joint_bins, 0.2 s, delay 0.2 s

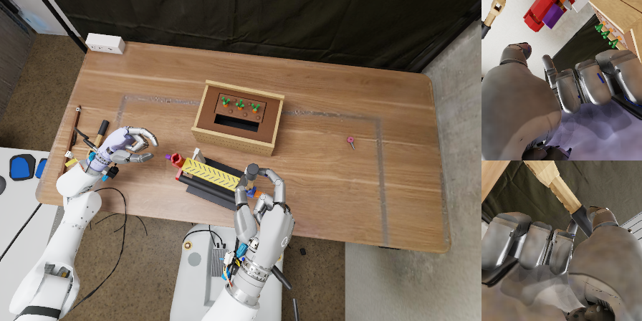R joints -65 -5 -59 -151 -55 -69 -36, 440 -60 404, 87 42 -25, -44 90 0, 19, tips -60 -146 229, -58 -175 230, -30 -142 132, -10 -145 128, 10 -152 121. L joints 31 36 31 -40 -62 -54 -62, 526 212 231, -25 -97 -1, 97 -25 2, 21, tips -54 157 214, -53 187 215, -24 158 120, -4 160 116, 15 166 107. Camera 337 -46 882, 26 2 -96, 8 -100 0

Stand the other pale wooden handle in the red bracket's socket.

128 128 128 128 128 128 128 93 128 128 128 128 127 128 128 128 128 128 128 128 128 128 128 128 128 128 128 128 128 128 61 128 128 128 128 128 128 128 128 128 128 128 128 128 128 128
